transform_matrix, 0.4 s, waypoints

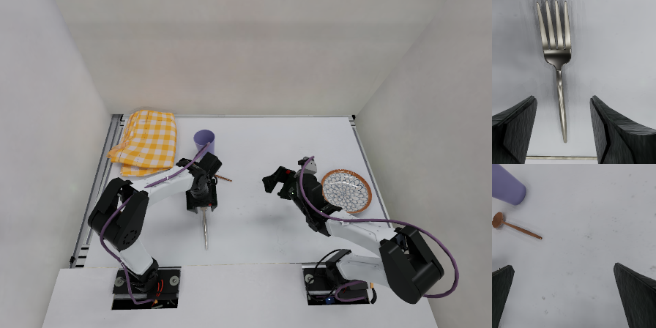R 304 -123 130, 88 34 -34, 11 -83 -54, 96. L 241 137 47, 20 0 -98, 11 -99 3, 53. Camera -192 15 950, 57 -3 -82, -2 -100 2
right matrix: 0.468 0.110 0.877 0.304 -0.440 -0.831 0.339 -0.123 0.766 -0.545 -0.340 0.130; gripper: 0.096
left matrix: 0.973 0.113 0.203 0.241 0.116 -0.993 -0.002 0.137 0.201 0.025 -0.979 0.047; gripper: 0.053

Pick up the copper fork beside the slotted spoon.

right matrix: 0.467 0.110 0.877 0.304 -0.440 -0.831 0.339 -0.123 0.767 -0.545 -0.340 0.130
left matrix: 0.972 0.125 0.197 0.235 0.123 -0.992 0.024 0.141 0.198 0.001 -0.980 0.048; gripper: 0.052
